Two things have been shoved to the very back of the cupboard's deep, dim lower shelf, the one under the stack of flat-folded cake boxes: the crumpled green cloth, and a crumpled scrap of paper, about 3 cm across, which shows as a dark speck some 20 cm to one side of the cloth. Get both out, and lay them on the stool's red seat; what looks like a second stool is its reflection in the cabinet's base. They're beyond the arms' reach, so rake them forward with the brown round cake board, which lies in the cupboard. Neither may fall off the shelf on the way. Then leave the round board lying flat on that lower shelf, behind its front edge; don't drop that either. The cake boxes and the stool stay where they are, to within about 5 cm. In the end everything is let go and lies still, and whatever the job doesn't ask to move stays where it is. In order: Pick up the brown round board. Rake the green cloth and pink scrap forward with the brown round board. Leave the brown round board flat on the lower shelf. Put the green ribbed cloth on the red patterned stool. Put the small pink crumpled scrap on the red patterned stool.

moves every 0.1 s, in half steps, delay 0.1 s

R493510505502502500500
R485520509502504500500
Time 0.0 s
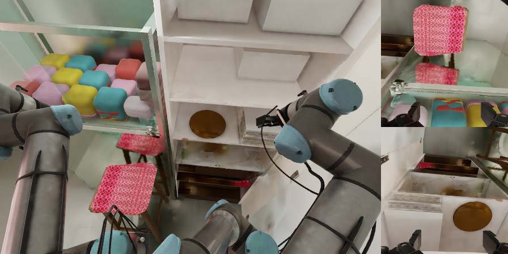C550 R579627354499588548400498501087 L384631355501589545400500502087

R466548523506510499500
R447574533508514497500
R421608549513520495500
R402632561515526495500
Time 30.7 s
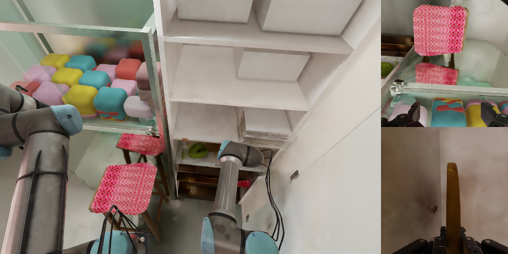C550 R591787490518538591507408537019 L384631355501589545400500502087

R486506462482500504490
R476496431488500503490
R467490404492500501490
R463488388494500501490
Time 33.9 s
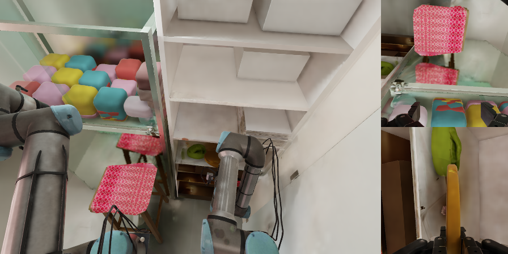C550 R560783392516554583510416553019 L384631355501589545400500502087

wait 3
R498492504504504498490
R497486506508508497490
R499476510519516494490
R501466514527522493490
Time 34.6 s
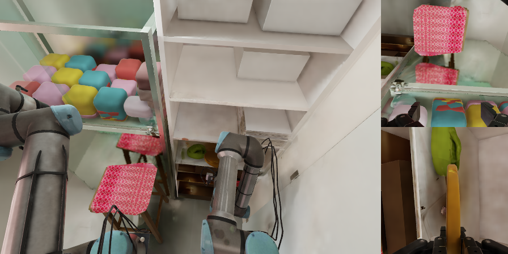C550 R560782392518553583511415552019 L384631355501589545400500502087

R527478517533528489490
R553492517537532488490
R599522518540536486490
R637546517540538482490
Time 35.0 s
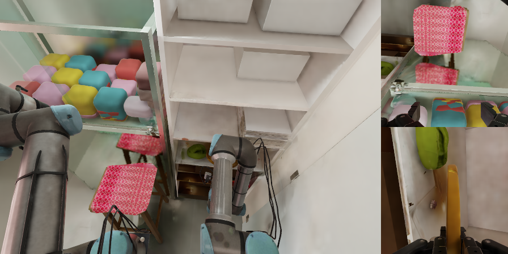C550 R563781394530540586512408538019 L384631355501589545400500502087

R667566516542540482490
R687578516542540480490
R680582513540538480490
R668582512538534480490
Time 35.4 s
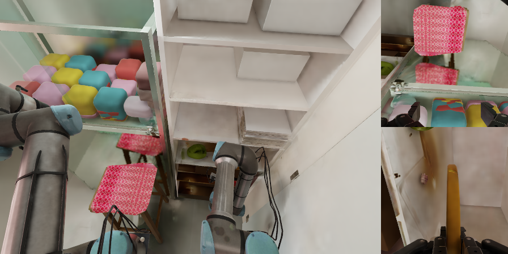C550 R583789397547522585510403520019 L384631355501589545400500502087

R628586506534526481490
R594592505530520483490
R558588502524512484490
R532582499519508488490
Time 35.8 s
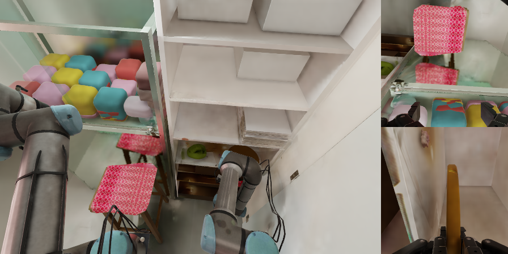C550 R598800398557507582504400506019 L384631355501589545400500502087

R516566500513504491490
R508550499509502495490
R504534500504500496523
R504520500502500498523
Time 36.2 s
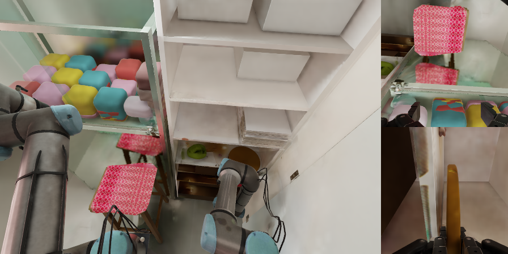C550 R600808397558501581501400501019 L384631355501589545400500502087

R502510500502500498523
R502504500500500498523
R502500500500500498516
hold
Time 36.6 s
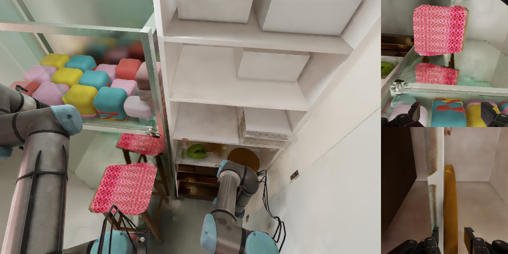C550 R600809397558500581500400500042 L384631355501589545400500502087

hold
hold
hold
hold
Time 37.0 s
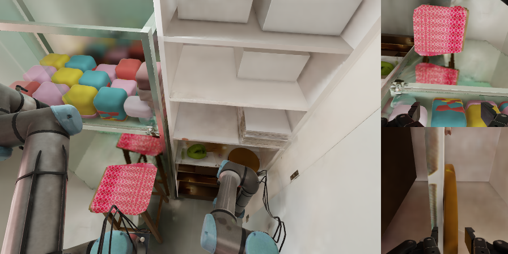C550 R600809397558500581500400500042 L384631355501589545400500502087

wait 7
R493500491
R486500481
R470500461
R457500442
R462500436498500502500
R472498437496500504500
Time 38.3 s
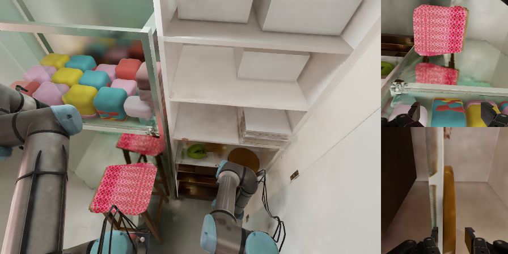C550 R597809393558500581500400500042 L384631355501589545400500502087

R509490445489500509500
R541482450485500513500
R571472457478500516500
R590466458476500518500
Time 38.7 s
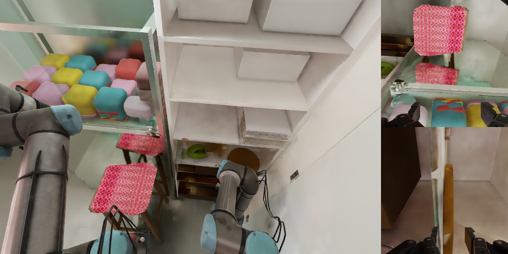C550 R598808386558506581503400505042 L384631355501589545400500502087

R587468468476500518500
R579470477480500516500
R558478506485500511500
R541486532491500507500
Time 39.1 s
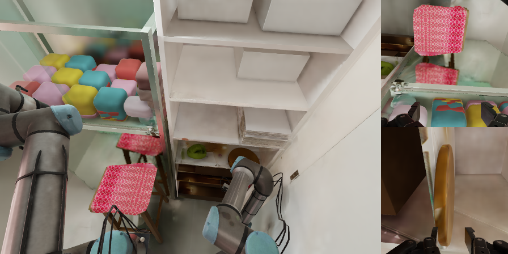C550 R608804382557518580510402515042 L384631355501589545400500502087

R527492557494500503500
R519496574
R514498586
R511498592
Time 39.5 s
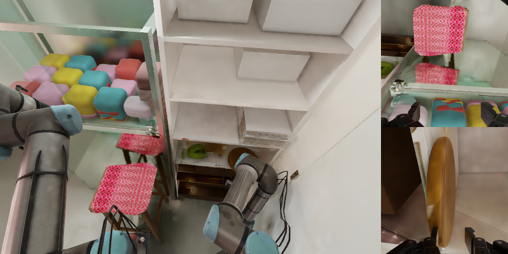C550 R611803389557521579512402517042 L384631355501589545400500502087

R511498593
R509498593
R508496581
R508498567
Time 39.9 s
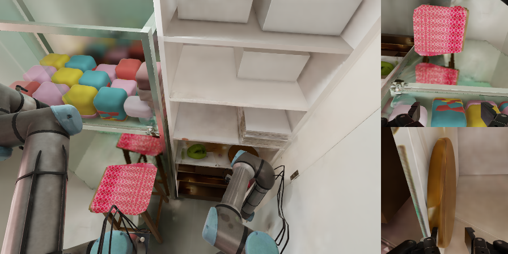C550 R613803400557521579512402518042 L384631355501589545400500502087

R506496547
R503498528
R502498516
R501498510
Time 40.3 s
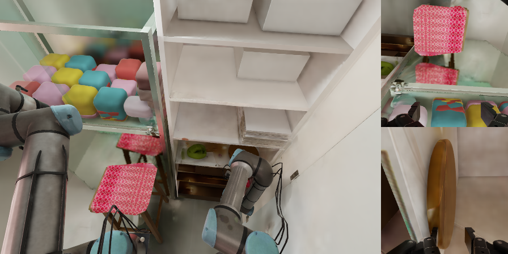C550 R613803405557521579512402518042 L384631355501589545400500502087

R501498506
R502498504
hold
hold
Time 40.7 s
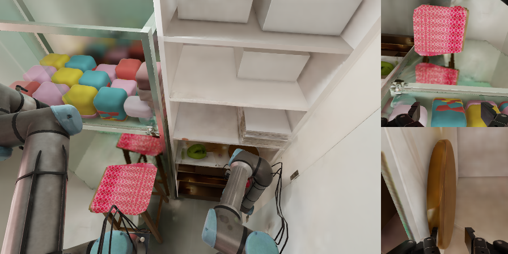C550 R613803405557521579512402518042 L384631355501589545400500502087

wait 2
R499488492
R498478484
R493452465
R489430451
R471422451496496504500
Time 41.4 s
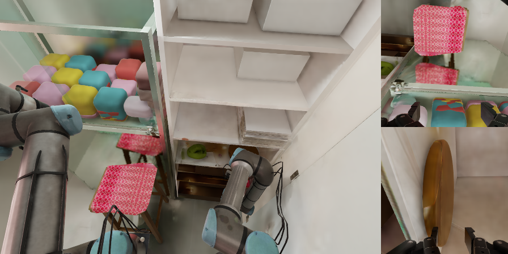C550 R613799403557521579512402517042 L384631355501589545400500502087

R452422457489492505500
R410432475481484508500
R376444494473476511500
R336452510465468513500
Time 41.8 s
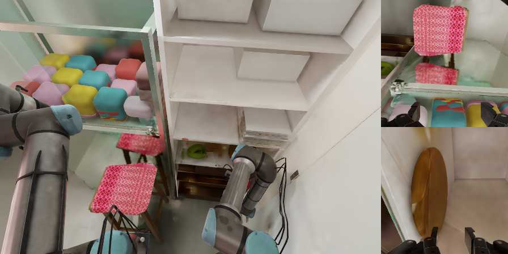C550 R606790399553526581514404523042 L384631355501589545400500502087

R311458520458464516500
R292464528454462516500
R282470531452460517500
R278480535454462516511
